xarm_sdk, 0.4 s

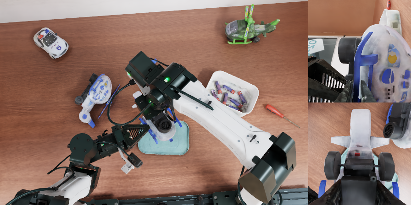R 285 28 189, 11 18 -98, 54 -84 -9, 32. L 222 49 174, 35 -94 -4, -2 3 -100, 6. Camera 54 33 900, 32 -2 -95, -6 -100 0
right.set_servo_cartesian([285.4, 28.5, 188.5, -174.6, -11.1, 31.7])
right.set_gripper_position(285)
left.set_servo_cartesian([222.0, 49.1, 174.2, -92.2, -0.2, -159.8])
left.set_gripper_position(52)

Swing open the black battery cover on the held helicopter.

right.set_servo_cartesian([271.9, 15.8, 218.8, -174.1, -18.1, 30.7])
right.set_gripper_position(264)
left.set_servo_cartesian([221.0, 48.9, 169.3, -93.1, -1.2, -159.9])
left.set_gripper_position(0)
